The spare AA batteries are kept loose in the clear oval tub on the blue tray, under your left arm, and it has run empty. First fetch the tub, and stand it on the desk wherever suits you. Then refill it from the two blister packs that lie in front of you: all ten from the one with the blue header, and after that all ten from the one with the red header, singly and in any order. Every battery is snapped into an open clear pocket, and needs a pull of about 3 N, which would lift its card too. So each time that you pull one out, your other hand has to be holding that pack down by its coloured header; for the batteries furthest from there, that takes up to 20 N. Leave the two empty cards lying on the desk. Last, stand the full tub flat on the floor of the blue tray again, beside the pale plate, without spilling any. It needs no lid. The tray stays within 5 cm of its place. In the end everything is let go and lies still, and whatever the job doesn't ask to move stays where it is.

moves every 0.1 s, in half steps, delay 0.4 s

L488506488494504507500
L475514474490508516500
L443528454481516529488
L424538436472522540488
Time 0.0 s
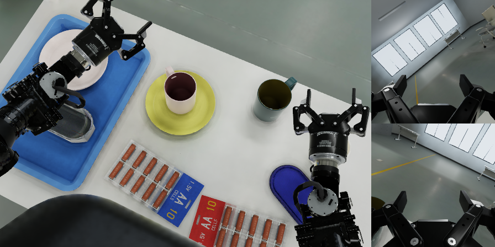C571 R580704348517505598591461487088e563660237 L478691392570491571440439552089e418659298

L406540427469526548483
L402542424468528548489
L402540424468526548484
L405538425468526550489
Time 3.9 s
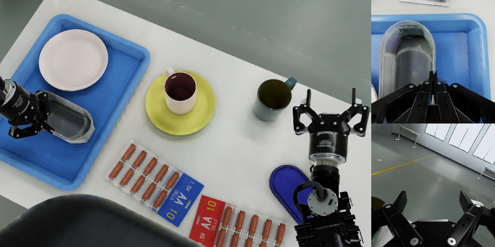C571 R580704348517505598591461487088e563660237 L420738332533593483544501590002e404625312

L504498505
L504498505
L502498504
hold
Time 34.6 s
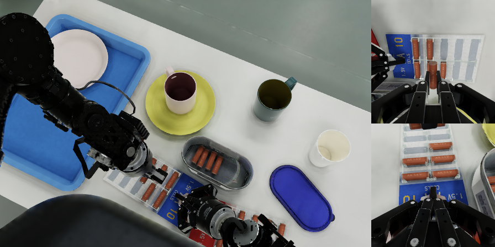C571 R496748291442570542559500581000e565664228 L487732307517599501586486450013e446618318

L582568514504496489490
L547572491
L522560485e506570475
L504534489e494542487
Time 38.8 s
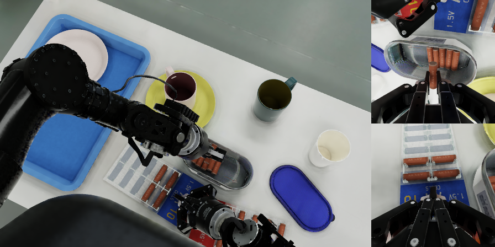C571 R496748291442570542559501581000e565664228 L520737316538592506584468455013e454630314

L495502503
L495502504
L497500504
hold
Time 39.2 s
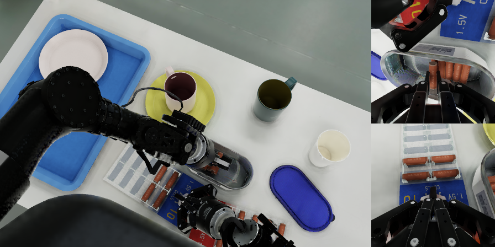C571 R496748291442570542559500581000e565664228 L522744314539592505583467455013e457637310

hold
hold
hold
hold
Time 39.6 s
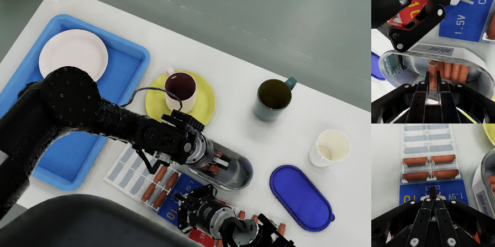C571 R496748291442570542559500581000e565664228 L522744314539592505583467455013e456638310

L500496500500500500514
L500494500500500500512
L491466500500500500509
L481438498
L440440486500504509500e451444536
L400454470498508519500e445444533
L377478459496508524500
L373492456495508527500
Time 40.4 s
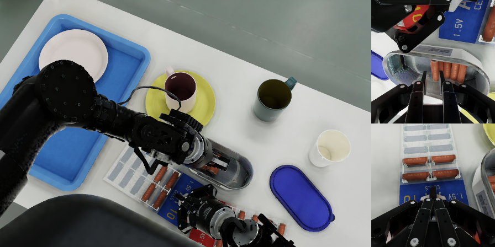C571 R496748291442570542559500581000e565664228 L520738313538592504583468455023e453633313

L377516450493510528500
L384532451495510527500e504490500
L425560462497506517500e523522492
L476576476
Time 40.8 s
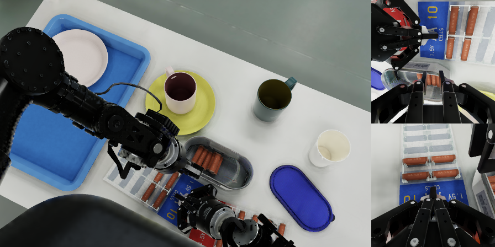C571 R496748291442570542559500581000e565664228 L496733304523597500585480451023e446625318

L495568485
L497552484
L502526490
L498510492
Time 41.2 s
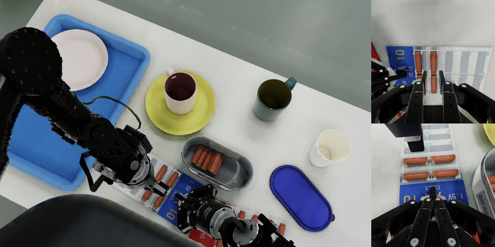C571 R496748291442570542559500581000e565664228 L481742298511599497584489448023e445625317

L500502496
hold
hold
R505506496 L499502498499500498477
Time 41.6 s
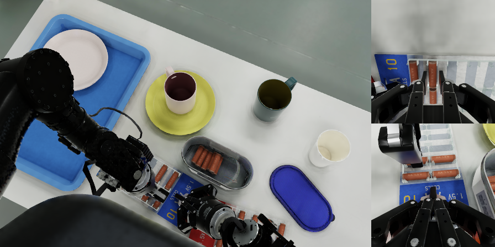C571 R496748291442570542559500581000e565664228 L481750296511599497584489447023e447633315

R508512494 L499502498499500498477
R507512492 L499492503500500500487
R507512492 L498484505500500500488
R507512492 L501446511500500500488
R506512490 L501412517
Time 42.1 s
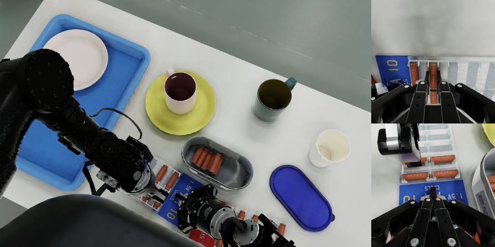C571 R496748291442569543559500581000e565664228 L481750296511599496584489447014e447633315

R502504495 L547410549507494492490
R497498499 L584424575515490484490e520434504
L608456584515490480490e537466494
L621480587517492479490
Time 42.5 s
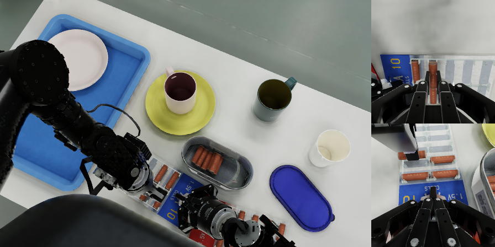C571 R496748292441569543559500581000e565664228 L480741296510599495584489447013e447627317

L612522569514492482490
L597554547509494487490
L558568510503498492490
L527564487
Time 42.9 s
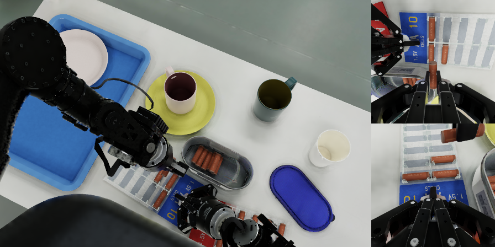C571 R496748291442570542559500581000e565664228 L497731311520598505586484452013e450619317

L506540484
L502514490
hold
hold
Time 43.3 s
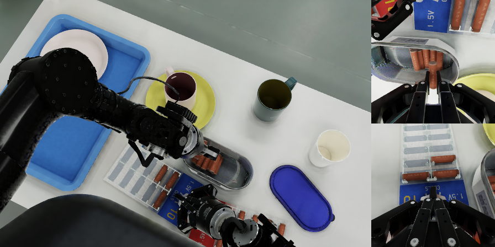C571 R496748291442570542559500581000e565664228 L513740320528595512587480454013e457629313

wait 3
L500496500500500500514
L500494500500500500512
L491468500500500500509
L482442500
L442440490495504509500
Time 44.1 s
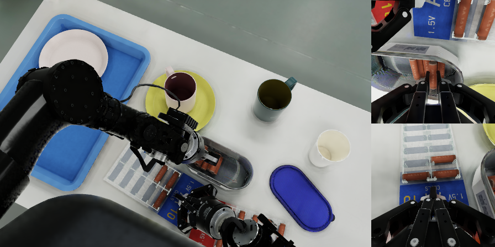C571 R496748291442570542559500581000e565664228 L513744318528595512586480454014e458632311

L405452476490508516500e446440530
L388494469488510521500e452472520
L393532466488512521500
L434562472493508512500
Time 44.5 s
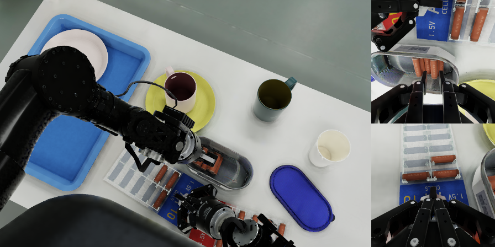C571 R496748291442570542559500581000e565664228 L509737316527596510586480453024e456627314

L475576481
L496564486
L499548487
L501524493
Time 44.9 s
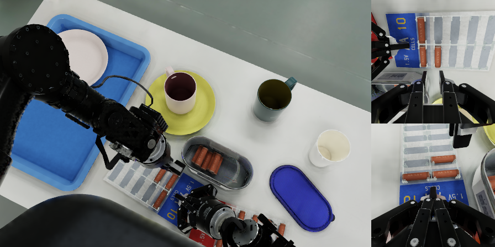C571 R496748291442570542559500581000e565664228 L490739310515599501584488447024e449623317

L497508495
hold
hold
hold
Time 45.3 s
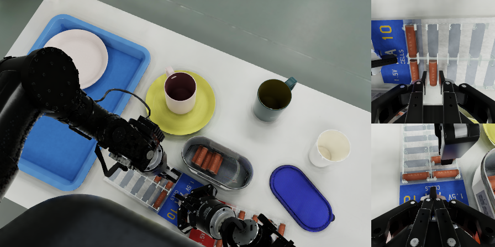C571 R496748291442570542559500581000e565664228 L488750308514599500584488447024e450632315

R505506496 L500500500500500500477
R508512494 L500500500500500500477
R510512493 L499492503500500500487
R510512493 L500484504500500500488
R510512493 L506440513500498500488
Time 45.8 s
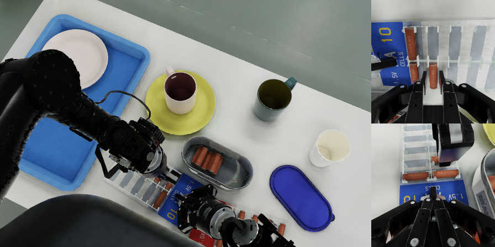C571 R496748291442570542559500581000e565664228 L488750307514599500584488447018e450632315

R510512493 L509402518
R505504497 L565406540507494486490
R501498502 L614430555512488474490
L630488547512486474490
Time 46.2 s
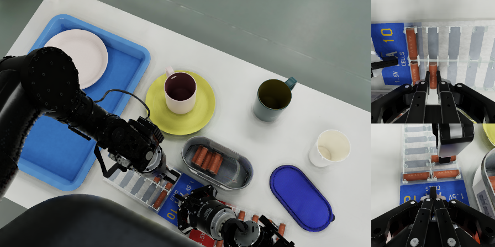C571 R496748291441569543559500581000e565664227 L488747307514599499584488447013e449630315

L627536535511488477490
L577564504503494488490
L534570484
L507546486
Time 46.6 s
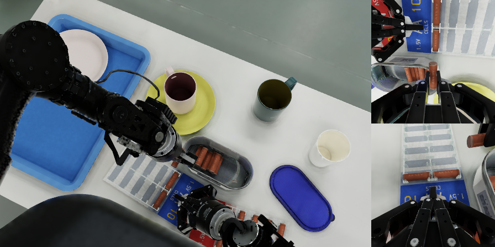C571 R496748291442570542559501581000e565664227 L503732315524597505586481452013e450622317

L503518488e497522493
L500504496e493510499
L495504498
L493504499
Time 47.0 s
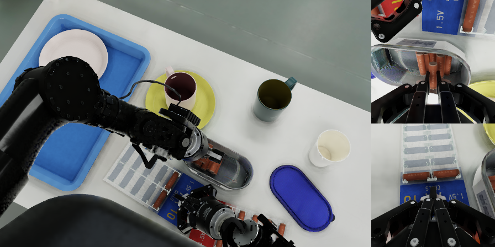C571 R496748291442570542559501581000e565664227 L516742318532594510586476455013e457633312

L495504498
L495504498
L495504498
L495504498
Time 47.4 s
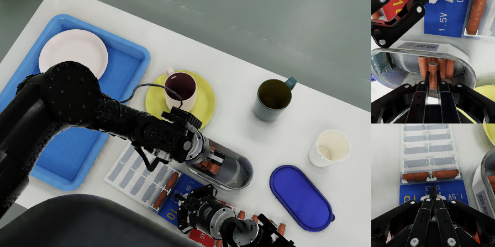C571 R496748291442570542559500581000e565664228 L517743317532594509585475454013e457635311

L495504498
L495504498
L495504498
L496504497
L496500497501500502514
L495498498501500502512
L487472495498500501509
L480448494
L457440478498502505500
L428450454494506511500
L409474433488510517500
L405490430489510519500
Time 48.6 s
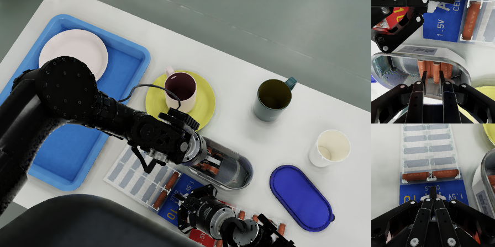C571 R496748291442570542559500581000e565664228 L515741316531595508586476454023e455632313

L413522428489510519500
L425546429488510517500
L456564448494506510500
L489570468e524554480
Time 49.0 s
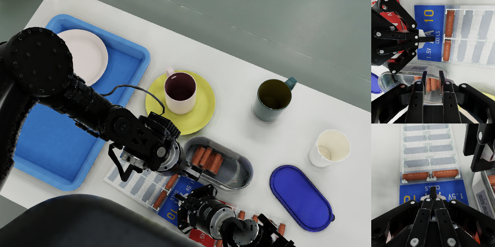C571 R496748291442570542559500581000e565664228 L497734302520598500585482451023e449624317

L504558485e522544481
L506542489
L504522494
L502508495
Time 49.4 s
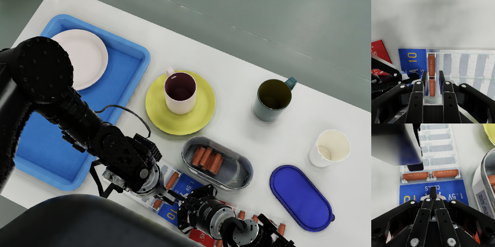C571 R496748291442570542559500581000e565664228 L487743293513599495584486448023e449629316

hold
hold
hold
R503506496 L505498502500500500477
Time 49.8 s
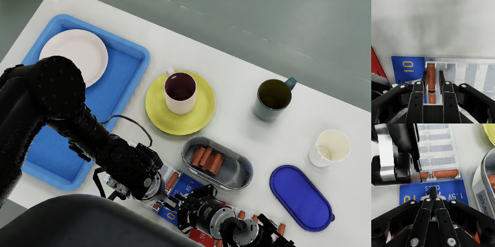C571 R496748291442570542559500581000e565664228 L487750291513599495584486448023e451635313

R506510495 L506498504500500500477
R506510493 L504490505500500500487
R507510492 L503482507500498500488
R506510493 L501444513499498498488
R506510493 L502412519
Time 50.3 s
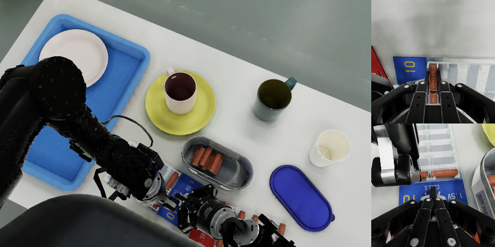C571 R496748291442569543559500581000e565664228 L487750291513599494584486447014e451634313

R502504495 L539412555506494490490
R497498499 L575424580511490481490
L600454590513488476490
L610480592513488476490
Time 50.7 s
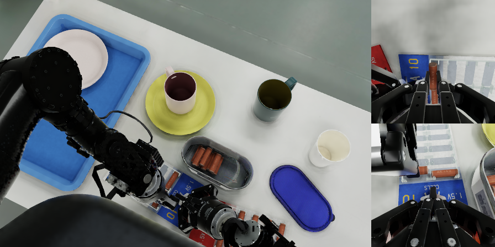C571 R496748291441569543559500581000e565664227 L487743292513599493584485448013e450630315

L604518575510490480490e538536482
L594546555508492483490
L556560520503496492490
L525560493
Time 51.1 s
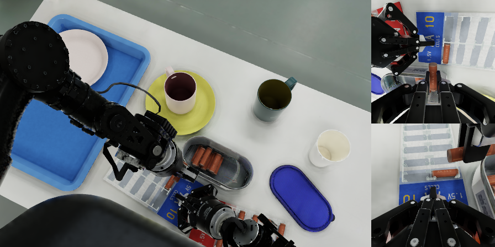C571 R496748291442570542559500581000e565664228 L503731307526597501585478452013e450622317

L507538486
L502514490e496520495
Le489510501
L496502502
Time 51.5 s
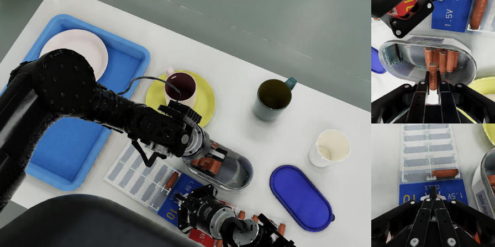C571 R496748291442570542559500581000e565664228 L519739317535593508585472455013e456630313

L497500504
hold
hold
hold
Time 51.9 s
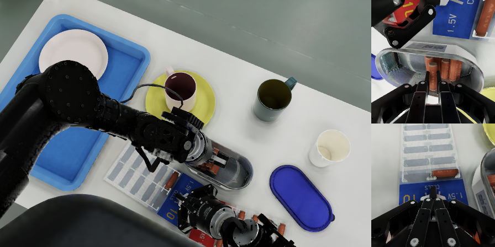C571 R496748291442570542559500581000e565664228 L519742316535593507584472455013e457635311

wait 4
L500498500500500500514
L500494500500500500512
L489470496500500500509
L477448493
L438452481496506511500e457450531
L403464464492512521500e457448527
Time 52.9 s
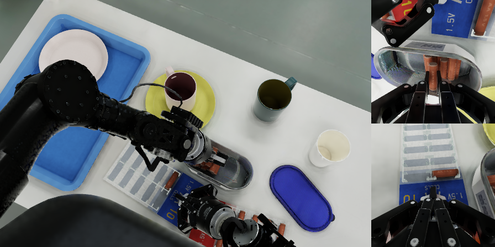C571 R496748291442570542559500581000e565664228 L519742316535594507585472455023e455633312

L395506455490512527500
L401540454490512527500
L442566461492508517500
L478576473496504506500
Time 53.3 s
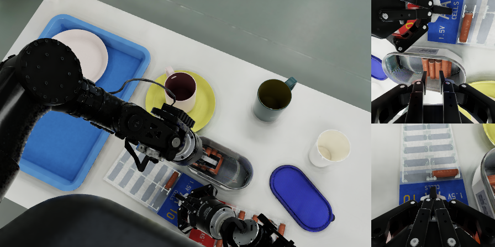C571 R496748291442570542559500581000e565664228 L507734311528596503584477452024e451628315

L500562480
L500548480
L501526488
L498510490
